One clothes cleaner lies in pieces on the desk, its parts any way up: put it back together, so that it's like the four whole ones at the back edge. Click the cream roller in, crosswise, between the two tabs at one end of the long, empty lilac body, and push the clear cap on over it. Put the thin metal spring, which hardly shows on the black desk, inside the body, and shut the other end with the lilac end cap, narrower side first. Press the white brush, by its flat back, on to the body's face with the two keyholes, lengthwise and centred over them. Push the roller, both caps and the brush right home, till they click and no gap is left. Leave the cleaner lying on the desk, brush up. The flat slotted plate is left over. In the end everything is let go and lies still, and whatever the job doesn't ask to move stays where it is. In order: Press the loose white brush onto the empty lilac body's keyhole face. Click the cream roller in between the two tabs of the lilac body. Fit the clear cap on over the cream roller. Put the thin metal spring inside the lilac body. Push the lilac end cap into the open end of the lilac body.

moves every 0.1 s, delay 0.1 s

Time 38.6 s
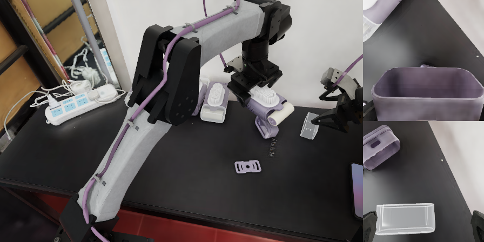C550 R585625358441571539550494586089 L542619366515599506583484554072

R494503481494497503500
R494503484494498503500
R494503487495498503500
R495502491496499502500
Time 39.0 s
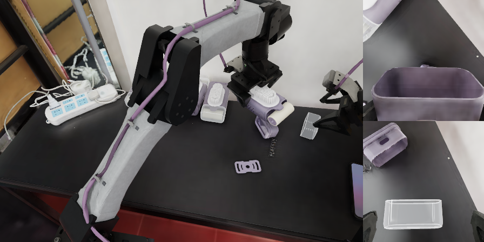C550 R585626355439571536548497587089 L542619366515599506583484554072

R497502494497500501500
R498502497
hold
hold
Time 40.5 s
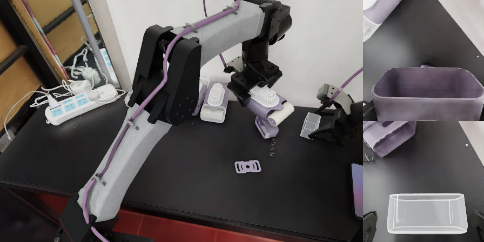C550 R583635352437571532548502588089 L542619366515599506583484554072

R497509506503500501500
R497510506
R497508505
R497505505
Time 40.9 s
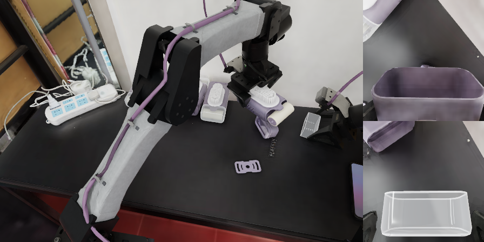C550 R583637352438571533548501588089 L542619366515599506583484554072

R497502505
R496501505
R496502504
R496501504
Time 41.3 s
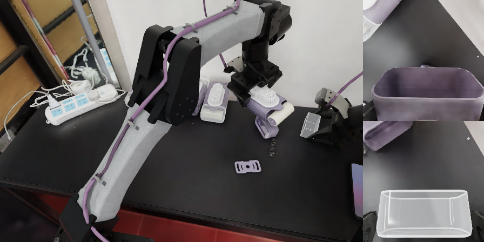C550 R583638353438571534548500588089 L542619366515599506583484554072

R497500503
R498499502
R499499501
hold
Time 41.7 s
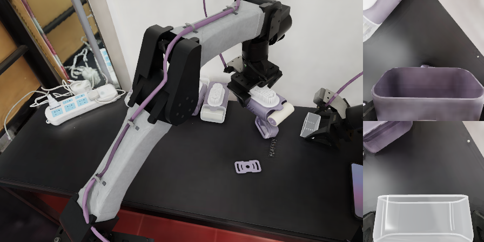C550 R582638354437570534548500588089 L542619366515599506583484554072

hold
R500500500500499500460
R500500500500500500460
R500500500500500500460
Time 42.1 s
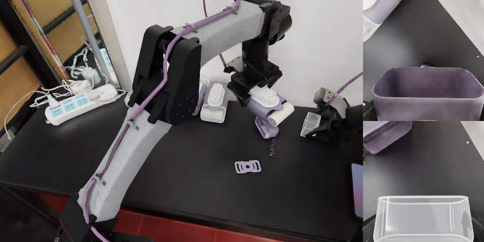C550 R582638354437570534548500588072 L542619366515599506583484554072

R500499500500499500460
R500500500500500500460
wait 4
R497484495500504498490
R493468490501509496490
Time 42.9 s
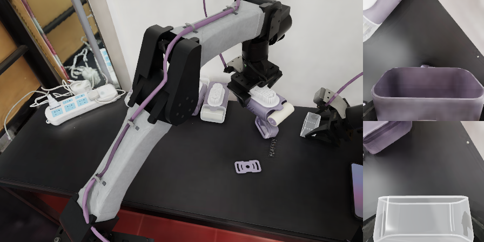C550 R582638354437569534548500588072 L542619366515599506583484554072

R486457481501515493490
R486449482504519490490
R486452482505522487490
R485461481504523487490
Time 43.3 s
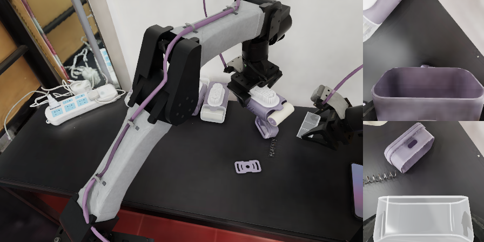C550 R574627345443571541557500582072 L542619366515599506583484554071

R485470481503524488490
R488475485503523489490
R495480491503521490490
R498484497503521491490
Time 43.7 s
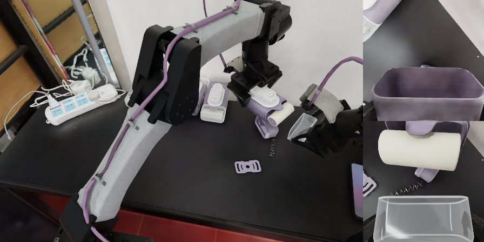C550 R564618335456575550570493571072 L542619366515599506583484554071

R499487501504520491490
R499488503504518491490
R502487505505517492490
R507488508506515493490
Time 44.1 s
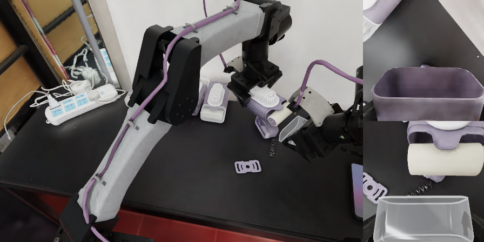C550 R558616332467578553577490563072 L542619366515599506583484554072

R509490511506512494490
R509491515506509495490
R508491518507507495490
R507491519507505496490
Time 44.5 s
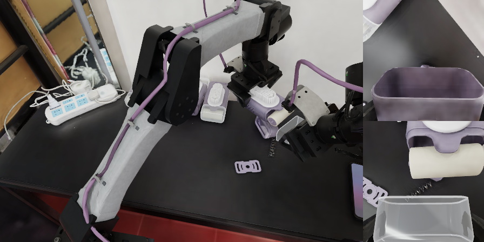C550 R557616332472579555581489557072 L542619366515599506583484554072

R506490520507505496490
R507488520507504496490
R508486519508504496490
R509484518509504496490
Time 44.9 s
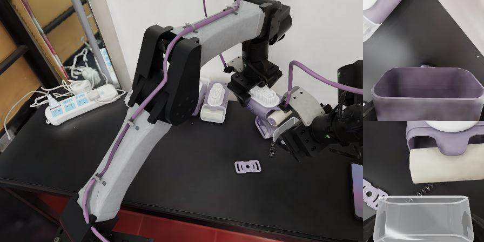C550 R556618333472580553582491557072 L542619366515599506583484554071

R509483518510504495490
R509483517509504495490
R509483517509504496490
R508484514508503496490
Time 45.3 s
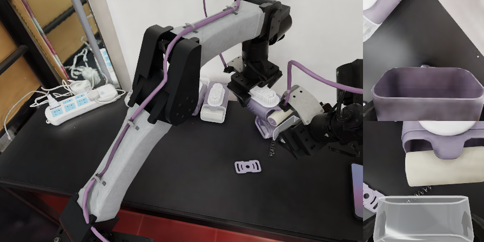C550 R557617335475579555583488555072 L542619366515599506583484554071

R506487511507502497490
R504492506504501498490
R502495503
hold
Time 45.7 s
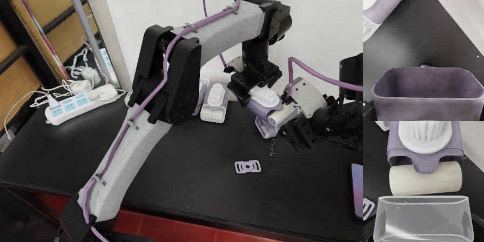C550 R559614338478577560583483553072 L542619366515599506583484554071

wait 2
R500501498
R499501498
R499501498
R499501498
R500502498
R499502498
R499502498
R511509493500500504490
R523517488500500508490
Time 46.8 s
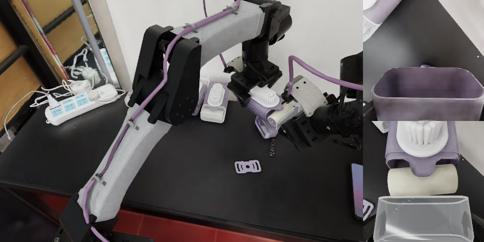C550 R559613338478576561583482553072 L542619366515599506583484554071

R524520486500500508490
R517529489500496509490
R510535494501493511490
R507533496501493510490
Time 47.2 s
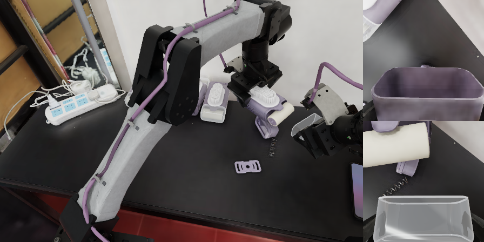C550 R569619335476575561587489548072 L542619366515599506583484554071

R504535497503494510490
R500535501505493509490
R498532500504494509490
R497526500504495506490
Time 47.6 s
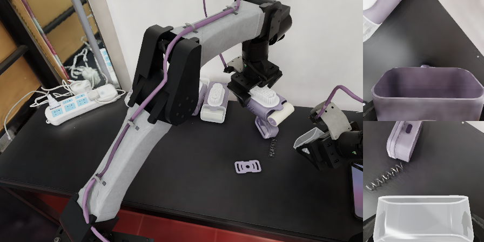C550 R572631333467574559587499550072 L542619366515599506583484554071

R495517502505496503490
R494513501504497502490
R494513498502498502490
R494509497502498502518
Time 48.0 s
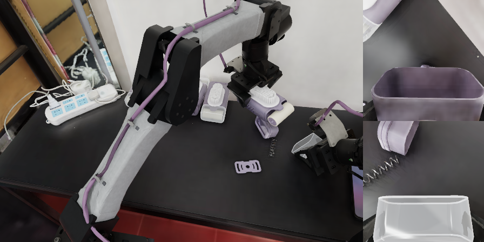C550 R573636335465571561586499551072 L542619366515599506583484554071

R494508496501498503518
R493507495500498503516
R493508494499498503500
R493508493498498503500
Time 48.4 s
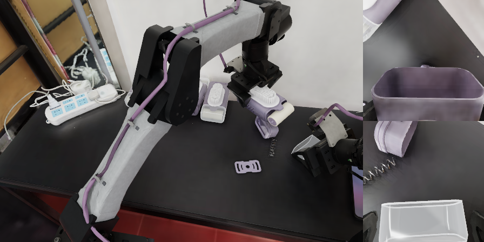C550 R573636336465570562586496551088 L542619366515599506583484554071

R492509492498498504500
R489488494499498502500
R487466497501498500500
R481448503505498497500
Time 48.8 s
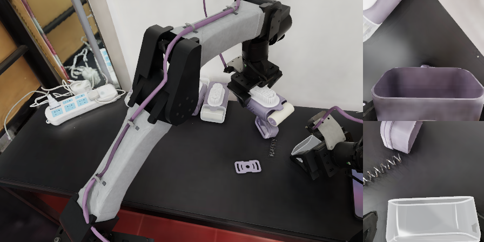C550 R571636334463570561585499553088 L542619366515599506583484554071

R475443506506499495500
R469452509505501494500
R468460510504503494500
R479476515501506496500
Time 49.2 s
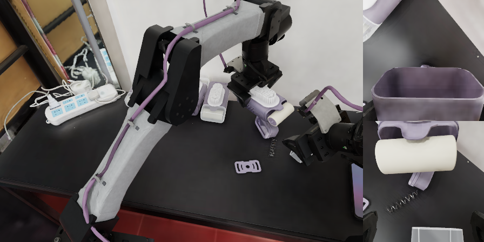C550 R561618336462564567580487558088 L542619366515599506583484554071

R492487518500508497500
R501495519499509498500
R503496519500508498500
R502493519502506498500
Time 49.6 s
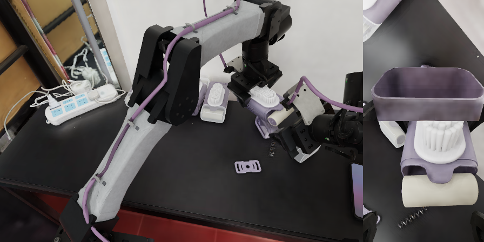C550 R555616339464566566581487557088 L542619366515599506583484554071

R503490520503505498500
R502489519504505498500
R501489519504504498500
R500488520505503498500
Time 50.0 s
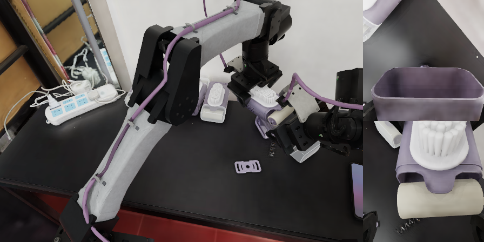C550 R554617341465567565582487556088 L542619366515599507583484554071

R502489517504503498500
R503489514504504498500
R504489512504504498500
R504489511504504499500
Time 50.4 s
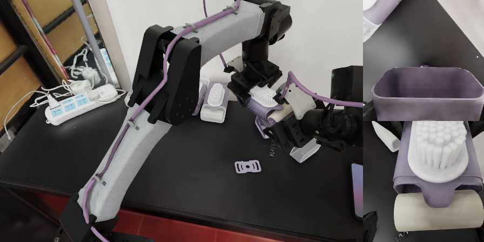C550 R553617343466567566582487556088 L542619366515599507583484554071

R504490511504503499500
R504490510503503499500
R504491509503503498500
R502494506502502499500
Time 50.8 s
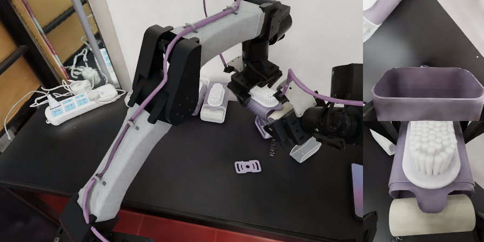C550 R553616345467566568582485555088 L542619366515599507583484554071

R501498502
hold
hold
hold
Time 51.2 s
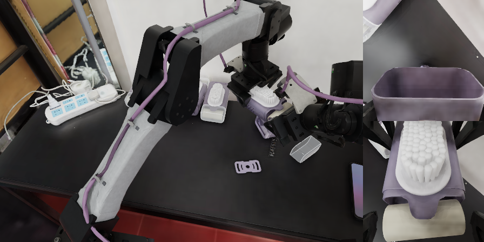C550 R554615346468565569583484553088 L542619366515599507583484554071

R500500501
hold
R500499502500500500460
R500500501500500500460
R500500501500500500460
R500501500500500500460
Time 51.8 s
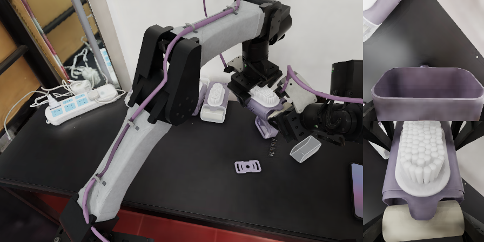C550 R554614346468565569583484553063 L542619366515599507583484554071

R500501500500500500460
R500501501500500500460
R500501501
R500501500
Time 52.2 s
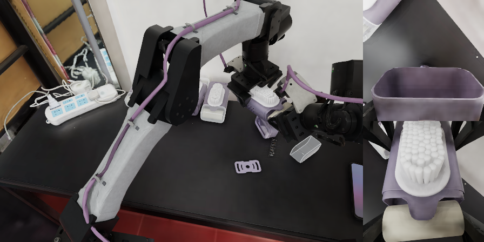C550 R554614346469565569583484553063 L542619366515599507583484554071

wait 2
R502500498
R504500497
R505500494
R505500492
R505500492
R504500492
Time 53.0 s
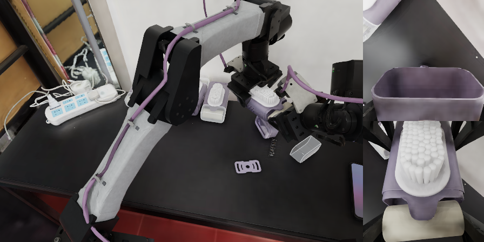C550 R554614346468565569583484553063 L542619366515599507582484554071

R504500493
R503500493
R503500493
R503500493
R503501494
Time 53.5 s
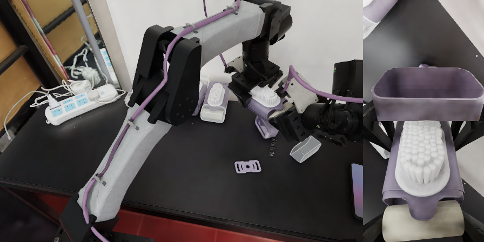C550 R554614346468565569583484553063 L542619366516599506582484554071

R502501496
R500501497 L497500502
R500502498 L497500502
R500502498 L497500502
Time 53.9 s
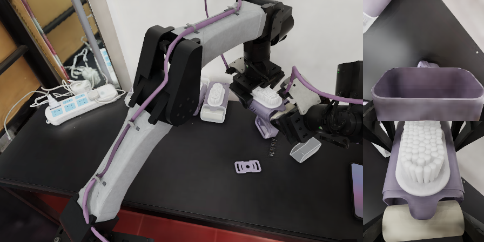C550 R555614345468565569583484553063 L543619365516599505583484554071

R500502499 L497500503
L498500503
L498500503
L498500503
L498500503
L498500503
L498500503
R497502503 L498500503
R495502505500502500490 L498500503
R494502506 L498500503
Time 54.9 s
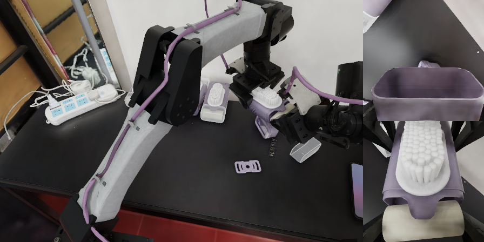C550 R555614345468565569583484554063 L543619365516599505583484554071

R494502508500503500490 L499500503
R495502510500504499490
R496502510500504499490
R496502511500504499490 L503501499
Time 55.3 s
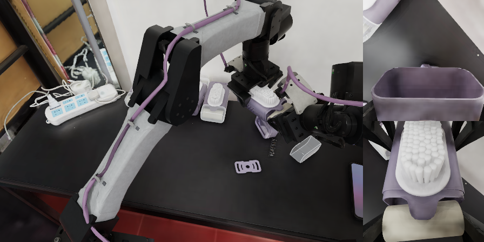C550 R553614346469564570584484552063 L542619366514599507584484552071

R495501512501503499490 L504501497499498498490
R496500512 L505501497498498497490
R497499510 L505500496498499497490
R497498508 L505500494497499497490
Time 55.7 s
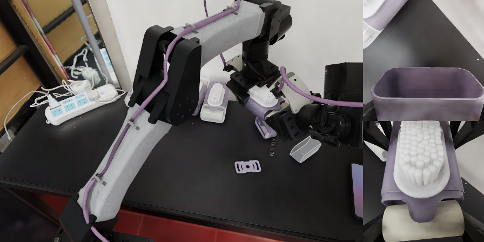C550 R553615347471565570585484549063 L541619367513599508584484553071

R497498507 L505500494498499497490
R496498507 L504500494498500498490
R495497507 L503498495
R495494508 L503494496
